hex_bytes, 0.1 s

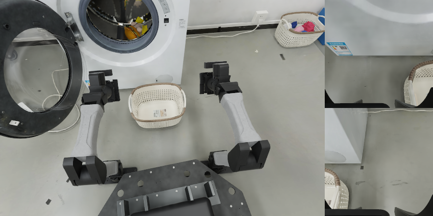R 213 729 539, -9 67 73, 100 3 9, 58. L -269 729 498, -6 68 73, 100 0 9, 58. Camera 950, -2 86 51, 100 2 0

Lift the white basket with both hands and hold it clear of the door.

7DA71C82385E7DF8563CF7D88AC8107A27C47BF3D6
